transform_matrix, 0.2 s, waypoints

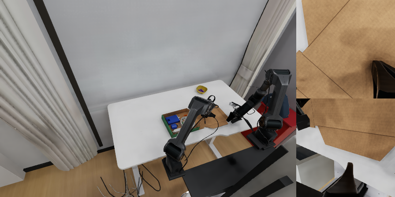R 191 -260 48, -5 60 -80, 4 -79 -61, 70. L 309 -116 16, 27 -24 -93, -70 -72 -1, 0. Camera -323 530 961, 70 -20 -69, -28 -96 -1
right matrix: 0.998 0.043 -0.046 0.191 0.062 -0.795 0.604 -0.260 -0.011 -0.606 -0.796 0.048; gripper: 0.070
left matrix: 0.664 -0.698 0.270 0.309 -0.654 -0.716 -0.244 -0.116 0.364 -0.014 -0.931 0.016; gripper: 0.000

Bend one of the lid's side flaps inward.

left matrix: 0.651 -0.703 0.286 0.312 -0.649 -0.711 -0.271 -0.124 0.394 -0.009 -0.919 0.023
